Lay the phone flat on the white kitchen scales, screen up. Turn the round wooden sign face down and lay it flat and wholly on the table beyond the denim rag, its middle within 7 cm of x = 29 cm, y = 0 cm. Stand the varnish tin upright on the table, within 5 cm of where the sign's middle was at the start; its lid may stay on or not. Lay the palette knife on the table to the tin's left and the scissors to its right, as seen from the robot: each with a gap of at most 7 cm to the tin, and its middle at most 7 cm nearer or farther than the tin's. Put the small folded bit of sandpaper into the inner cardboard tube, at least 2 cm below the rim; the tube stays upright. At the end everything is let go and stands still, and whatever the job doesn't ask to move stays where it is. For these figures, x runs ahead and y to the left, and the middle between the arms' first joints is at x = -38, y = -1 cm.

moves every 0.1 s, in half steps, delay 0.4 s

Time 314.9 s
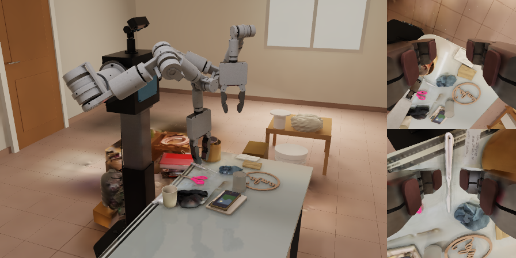C520 R513710708507599508567489574043e471556640 L559657765501600500600499498067e549608816

hold
hold
hold
R511490483497500499540
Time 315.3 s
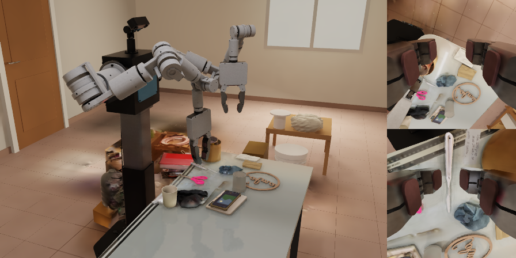C520 R513710708507599508567489574043e471556640 L559657765501600500600499498068e549608816

R521478469497502499540
R534464454496504499533
R546452439493504498520
R536466453495504498507
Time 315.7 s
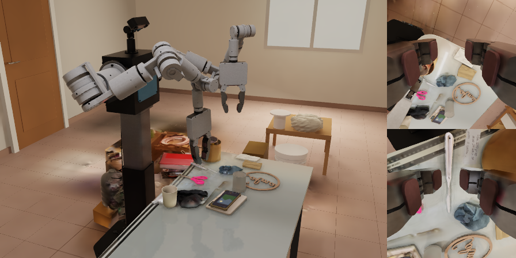C520 R513710708507599508567490574055e471556639 L559657765501600500600499498065e549608816

R521482475
R516488479e505506483
R516490479497502499500e505508483
R515488482
